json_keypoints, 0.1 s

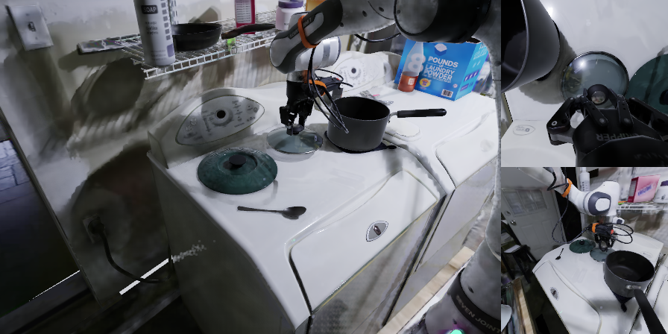R 639 -128 64, -4 2 -100, -10 99 2, 54. Camera 0 525 561, 65 -48 -58, -59 -80 0
{"arm": {"points": [643.9, -130.3, 183.6, 642.8, -165.3, 62.9, 635.2, -91.3, 64.5]}}

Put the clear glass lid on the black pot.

{"arm": {"points": [647.7, -132.3, 263.0, 648.7, -148.5, 142.9, 645.2, -114.6, 143.1]}}
